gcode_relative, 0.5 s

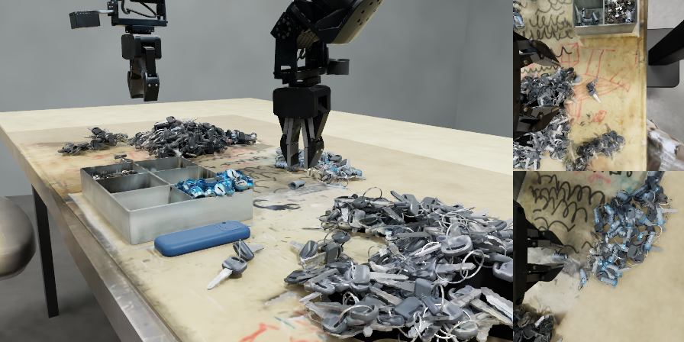R 494 -41 50, 5 1 -100, 32 -95 0, 27. L 341 282 136, 0 -1 -100, 1 100 -1, 69. Camera 6 -637 226, 54 81 -25, 83 -55 1

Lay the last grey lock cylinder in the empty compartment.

T1 G91 G1 X0.3 Y-0.6 Z-0.6 A0.0 B0.0 C0.0 S27.6
T2 G91 G1 X0.0 Y0.0 Z0.0 A0.0 B0.0 C0.0 S69.8
